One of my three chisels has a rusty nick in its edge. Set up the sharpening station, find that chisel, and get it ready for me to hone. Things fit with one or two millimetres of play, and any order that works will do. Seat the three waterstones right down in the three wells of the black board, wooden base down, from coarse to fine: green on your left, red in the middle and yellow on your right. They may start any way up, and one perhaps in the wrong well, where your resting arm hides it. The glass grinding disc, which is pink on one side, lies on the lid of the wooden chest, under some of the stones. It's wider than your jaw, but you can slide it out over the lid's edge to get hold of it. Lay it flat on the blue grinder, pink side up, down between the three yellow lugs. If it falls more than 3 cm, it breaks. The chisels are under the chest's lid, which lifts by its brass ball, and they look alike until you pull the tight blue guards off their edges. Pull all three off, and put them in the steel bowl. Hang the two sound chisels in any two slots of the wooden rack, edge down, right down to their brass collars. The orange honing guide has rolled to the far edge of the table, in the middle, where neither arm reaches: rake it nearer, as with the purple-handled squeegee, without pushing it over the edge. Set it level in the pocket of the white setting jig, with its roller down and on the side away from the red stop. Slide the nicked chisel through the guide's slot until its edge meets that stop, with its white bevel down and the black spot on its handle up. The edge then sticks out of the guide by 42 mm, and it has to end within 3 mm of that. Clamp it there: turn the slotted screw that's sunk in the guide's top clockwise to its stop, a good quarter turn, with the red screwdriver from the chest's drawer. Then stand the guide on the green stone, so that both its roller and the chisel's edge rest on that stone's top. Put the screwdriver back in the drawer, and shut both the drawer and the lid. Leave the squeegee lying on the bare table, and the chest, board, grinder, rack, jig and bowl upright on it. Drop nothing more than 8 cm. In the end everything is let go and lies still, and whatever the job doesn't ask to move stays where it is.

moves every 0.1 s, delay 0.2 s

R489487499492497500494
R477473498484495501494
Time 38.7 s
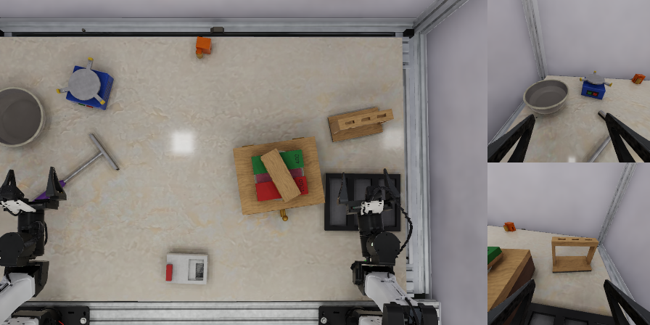C588 R576781260493514599599488509096 L377778260494512599600495507097

R467460497478493501490
R462463495472492501494
R465499490460493499488
R467524487452495498492
R467527483453495496487
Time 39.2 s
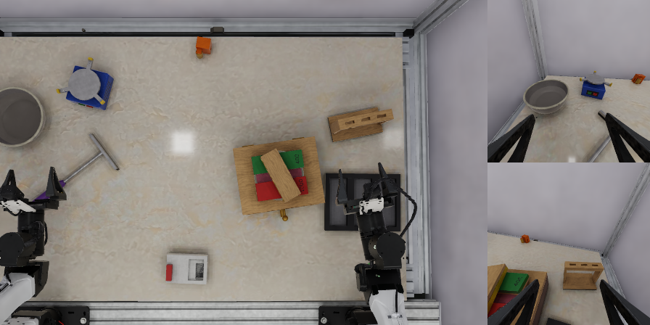C588 R565757263482521596597490520082 L377778260494512599600495507097

R468520481457495495492
R470520481459496493490
R471518480461496492495
R471516480463496491493
R472514479465496490500
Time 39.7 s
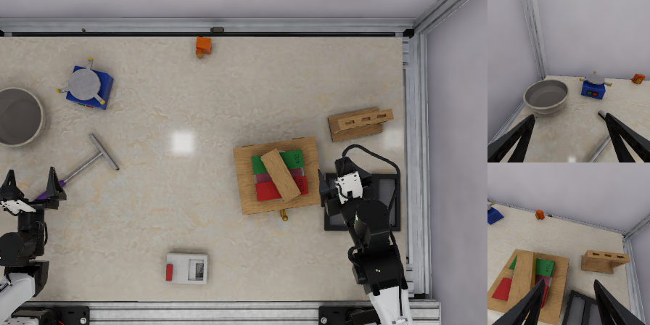C588 R550757262475561576594496534065 L377778260494512599600495507097

R473513479466496489493
R473514479467496488500
R475517479468496487500
R480520478471497487500
R486520477475498488500
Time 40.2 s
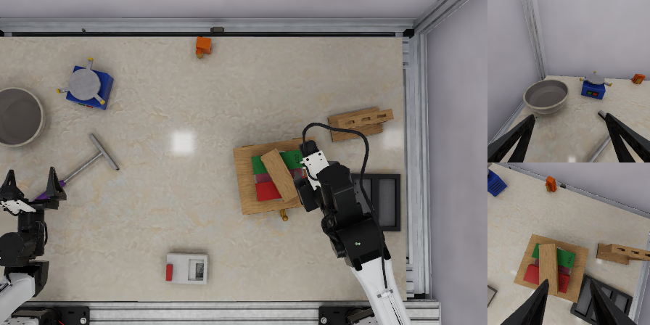C588 R535757261477584548590500543057 L377778260494512599600495507097

R491519478479499489500
R494514481483499490500
R496511485487499491500
R496509487489499492500
R497509488490500493500
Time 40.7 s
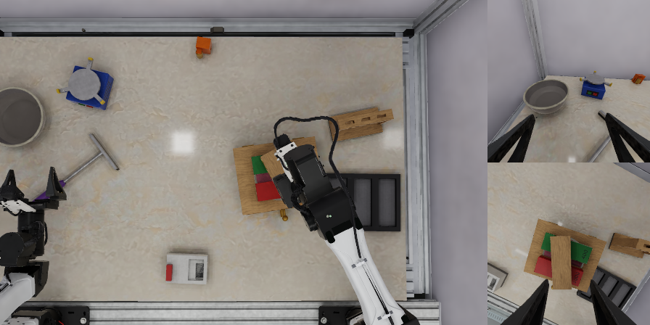C588 R529763259484595528588501548057 L377778260494512599600495507097

R496507489491500494500
R496508490491500494500
R497507490492500494500
R499505490493500495500
R502504490495501496500
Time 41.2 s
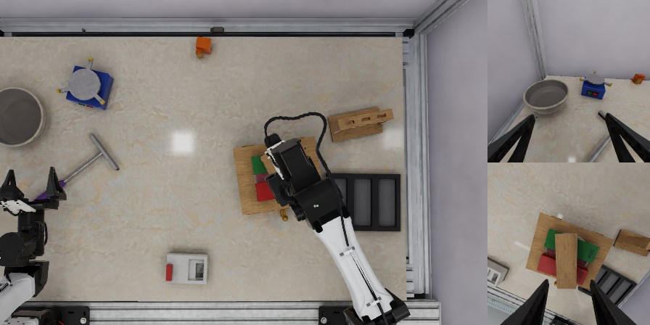C588 R526765258488597520587501550057 L377778260494512599600495507097

R503502491496501496500
R503502492497501497500
R502502493497501497500
R502502494498501498500
R501501496
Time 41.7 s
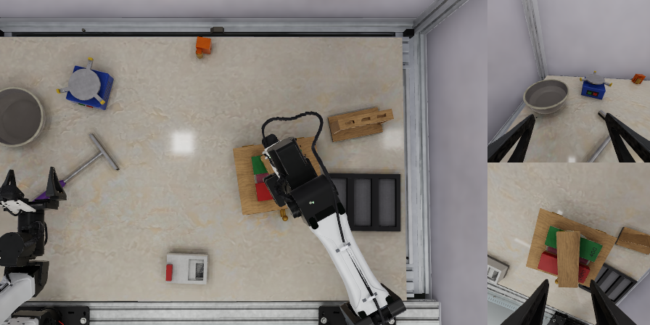C588 R526765256490598517587500550057 L377778260494512599600495507097

hold
hold
hold
hold
hold
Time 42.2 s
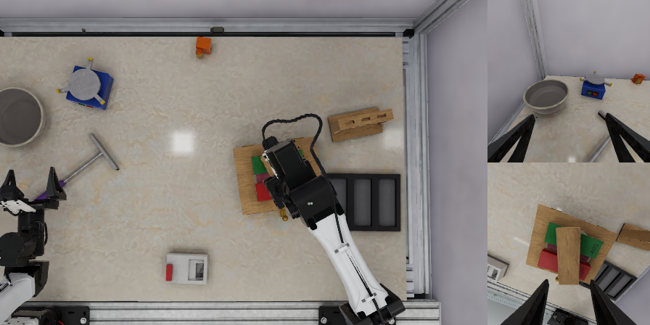C588 R527766255491598516587500549057 L377778260494512599600495507097

R499511502
R498520504499500500500
R497526505
R496517507
R495515509
R495514509503501501500
R496515507
R496515507
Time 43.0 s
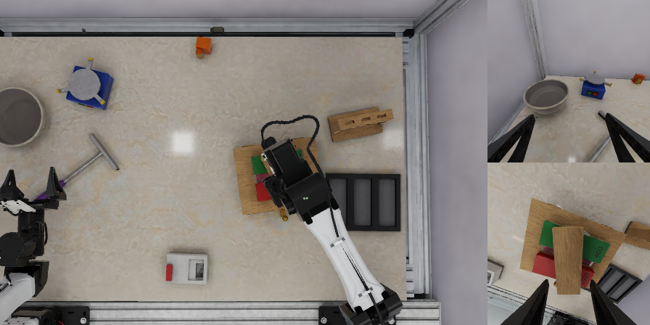C588 R526772255493599514587500549057 L377778260494512599600495507097

R496512507
R496511507
R497512506
R497512506
R497510505
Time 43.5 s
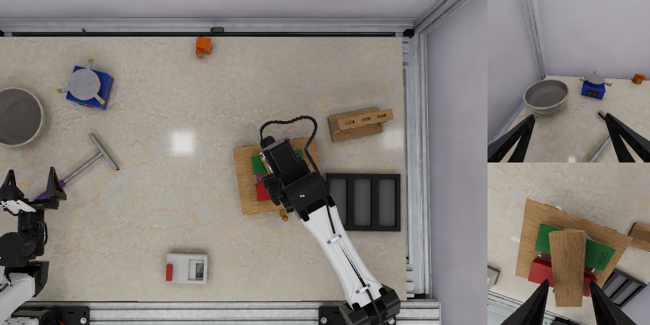C588 R526776256493599514588499548057 L377778260494512599600495507097

R497507505
R498505504
R498505503
R498505503
R498505503
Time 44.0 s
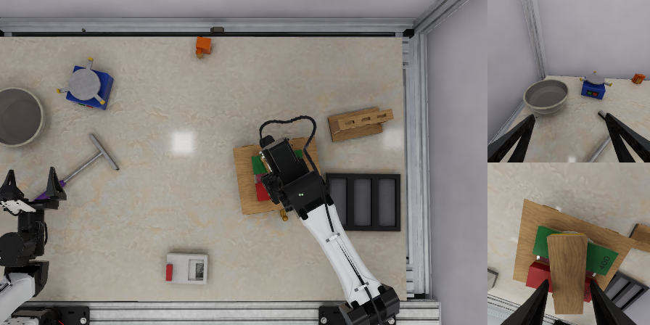C588 R526778257493599515588499548057 L377778260494512599600495507097

R499503502
R499502502
hold
hold
hold
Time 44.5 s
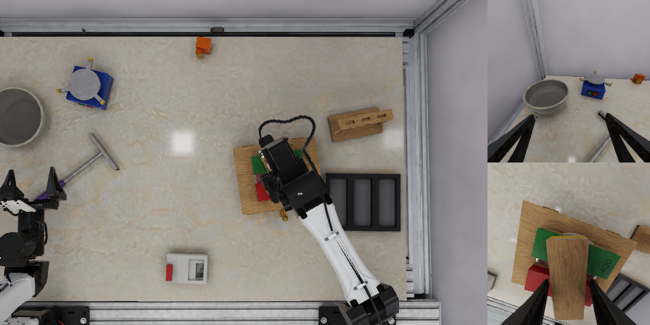C588 R525779257492598516588499548057 L377778260494512599600495507097

hold
hold
R500500500500500500460
R500500500500500500460
R500500500500500500460
R500500500500500500460
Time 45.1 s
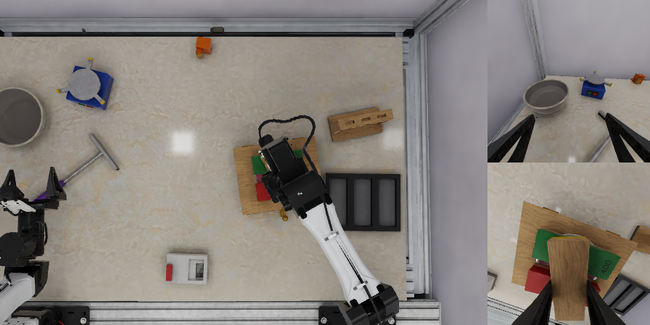C588 R525779257492598516588499548044 L377778260494512599600495507097

R500500500500499500460
R499489498500498500490 L514498494500505494493
R499478496500497501490 L528496488499510489493
R499477496500497501490 L528495488499510489495
R496475492500493501490 L537490486500513485500
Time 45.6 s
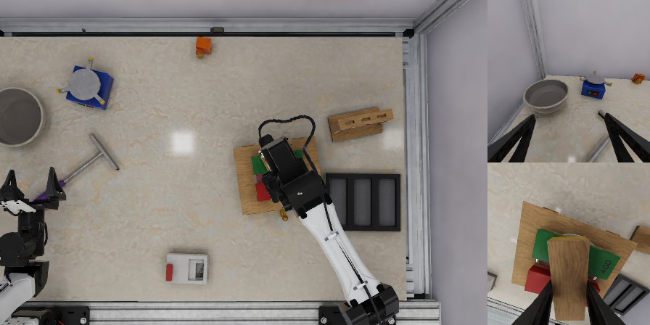C588 R525778257492599515588499548044 L378779259495513599600493506090

R494478487499490501490 L540491485499515483500
R495482486499490501490 L534497486497513485500
R492484483500487502490 L537495485496514484492
R491486481500484503490 L539495484495515483492
R493486483501486504490 L535497485496513485495
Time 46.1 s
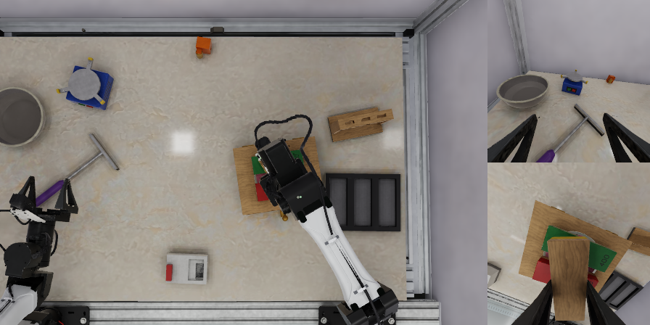C588 R524774255492599515584499554044 L390776255511513599597477492088

R491483480501484505490 L538498483494514484500
R490479480502483506490 L539499482493515483500
R490478484503485507490 L534498485494513486500
R488479482503483507490 L536495483493514485493
R488481481503482507490 L539497482491514484493
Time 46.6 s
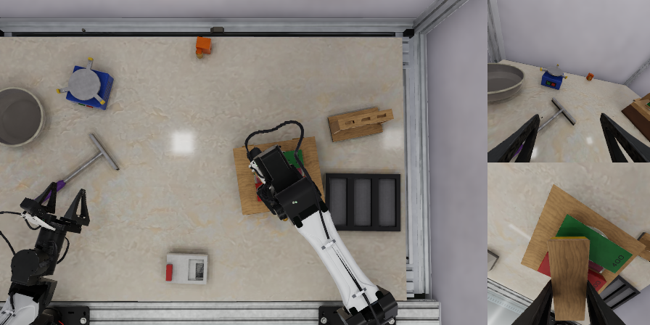C588 R521775250491599511575500566044 L404774249529514595589460478083

R489482484503485507490 L534497484493513486495
R487482483503484508490 L537494484492514485500
R486481483504483508490 L538493484491514484500
R488482486504485508490 L534491486493512486500
R487481484504483508490 L538485485493513485493
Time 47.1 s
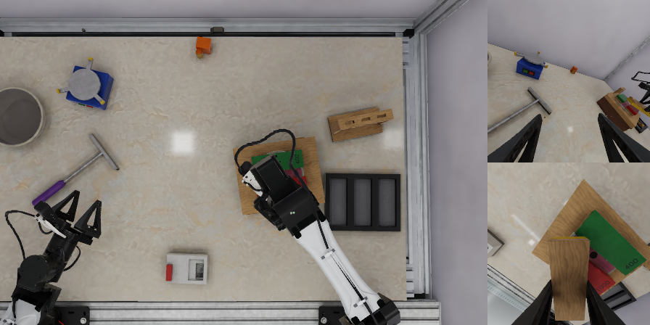C588 R519775244487599508564502577044 L415775243544518588579445472077

R486481483504482509490 L540482486492514484493
R488481485503485508490 L536481489494512486495
R487481483503484509490 L539480487493513485500
R486481482503482509490 L540481486491513485500
R489482484503485508490 L536482488492512487500
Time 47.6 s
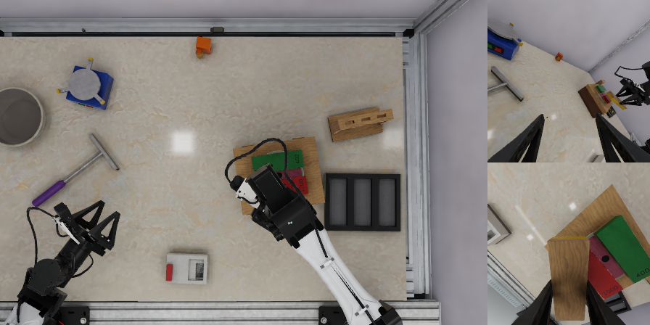C588 R516774239483598506550503586044 L427774237558520579566432468070

R487482482503483509490 L539482487490513486493
R486482481504482509490 L540485485488514486493
R488483483503485509490 L536487487489512488495
R486482482503484509490 L539486485488513488500
R485481482503483510490 L541484484487514488500
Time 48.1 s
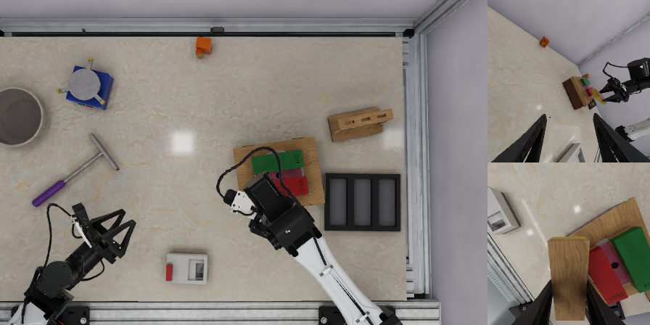C588 R513774234480598503535504594044 L440772231572520567551420469064

R488483484503485509490 L536485486489512489500
R487483481503483509490 L538484484488513489493
R486482481503482510490 L540485483486514489493
R488482484503485510490 L536485485488512491495
R487482482503484510490 L539484483487514490500
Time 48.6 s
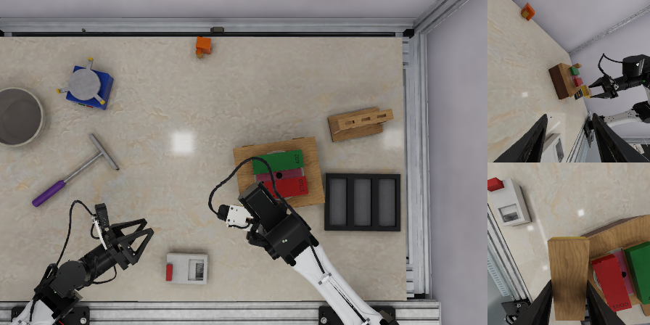C588 R510773229476597501520504598044 L452770226581521554539411476057

R486482480503483510490 L540484481485514490500
R487483483503485510490 L535485484487512491500
R487483481503484510490 L537484483487513492493
R488483483502485510490 L534484484487512493493
R488483483502485510490 L535485483487512493495
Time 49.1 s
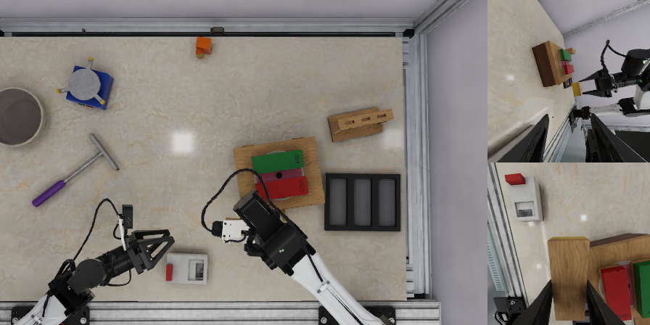C588 R507773224473596498505504600044 L464768221589522540529405487055

R489483486502488510490 L527487486490510494500
R490483487502489509490 L522488487491509495500
R491483488502490509490 L520488489492508496500
R491483488502491509490 L521486490493508496500
R491483488501491509490 L520486490494508496500
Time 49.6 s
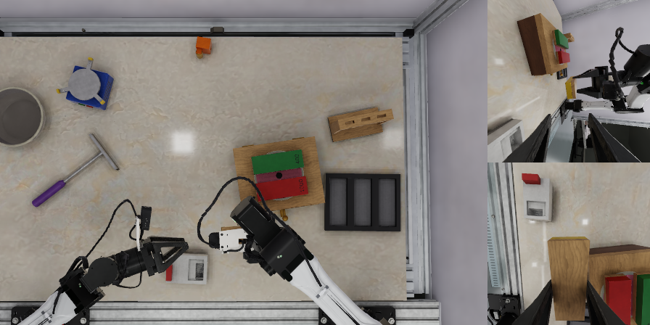C588 R505772221471596496493503600044 L472767217593523529525403497051

R492483489501492509490 L518488491495507496500
R492483490501492508490 L516489491495507496500
R493483490501493508490 L516488491496506496500
R493483489501493508490 L516487491496506496500
R493483490501494508490 L515485492497506496500
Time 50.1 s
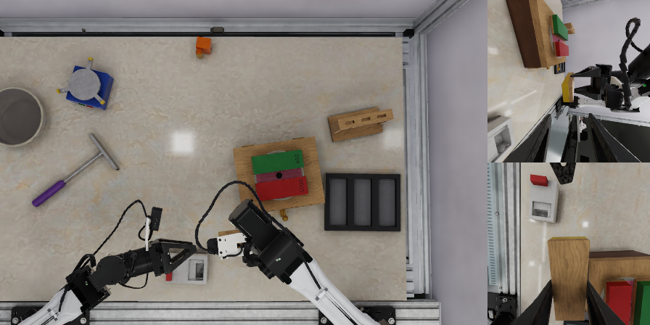C588 R504772219470595494487502599044 L476767215595523522523403502051

R494483491501495508490 L512486494498505497500
R494484492501495508490 L509488495499504497500
R495484493500496508490 L508489496500503497500
R495484493500496508490 L508489496500503497500
R495484493500496507490 L507489496500503497500
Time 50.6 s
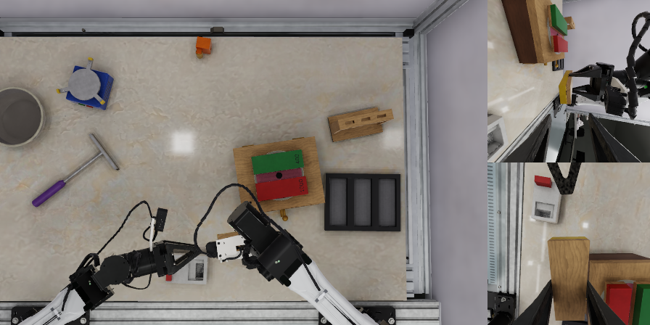C588 R504772218469595494485501599044 L478766214595522520522403505050

R496485494501497507490 L506490497501503498500
R497490496500498504490 L504492498
R498496498 L502496499
hold
R499503501
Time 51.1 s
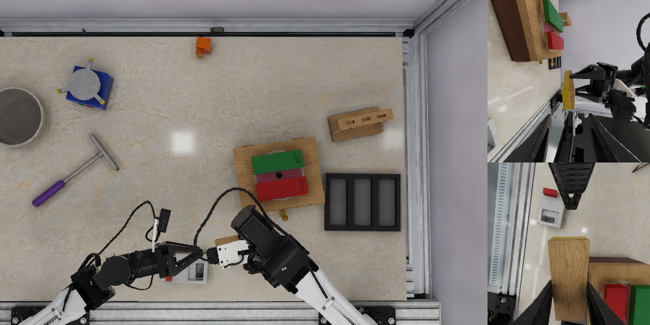C588 R502767216463593494482499598044 L480763213596520517520402504050

R500503501
R500503502
R500503502
R500503501
R500502501
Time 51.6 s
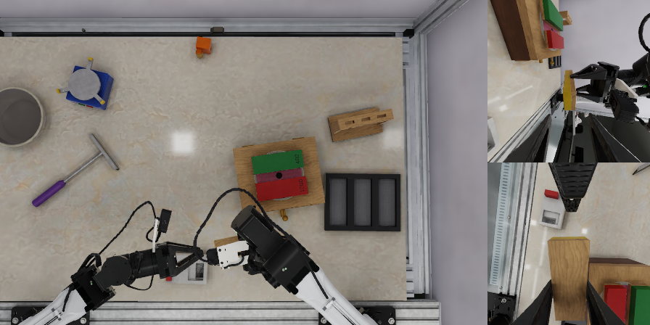C588 R502767216463592493481500598044 L480763213596521517520402504050

hold
hold
hold
hold
hold
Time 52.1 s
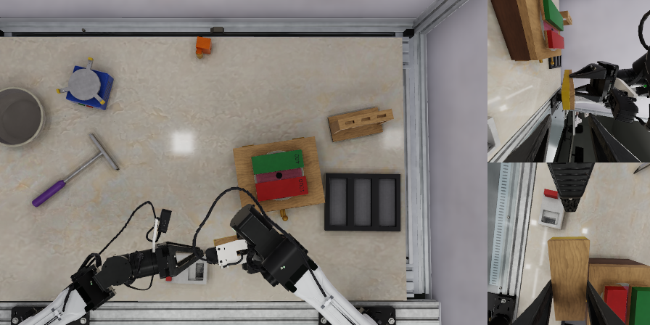C588 R502768216463593493481500598044 L480763213596521517520402504050

hold
L511502502
L519504503500499499500
L525506504
L518505504
L514500507500497498500
